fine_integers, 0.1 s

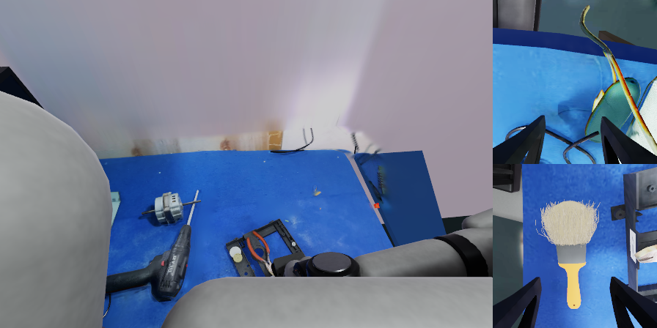R 215 -36 72, 0 1 -100, 96 26 0, 59. L 142 443 31, 0 0 -100, -22 98 0, 47. Base. Camera 62 61 643, 69 0 -73, 0 -100 0
21542,-3570,7156,-19033,-24934,-43,5940,14194,44311,3052,3409,-31224,-31,4694,0,0,0

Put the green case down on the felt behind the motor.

21551,-3568,7158,-19035,-24936,-47,6062,14736,45501,3301,3534,-32489,-474,4613,-10,7,6
